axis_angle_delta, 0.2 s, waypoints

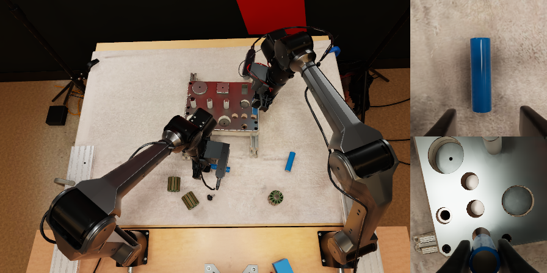R 398 -82 144, -5 33 -94, 96 -24 -14, 18. L 236 62 64, -6 -26 -96, -98 22 0, 42. Camera -5 25 870, 38 6 -92, 0 -100 -6

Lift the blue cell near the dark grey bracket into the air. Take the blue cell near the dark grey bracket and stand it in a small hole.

right position: 0.0 -0.1 -0.5; rotation: -0.63 0.75 -0.21 1.4; gripper: 0.0
left position: 0.0 0.2 -0.7; rotation: 0.88 0.32 0.34 1.5; gripper: 4.1
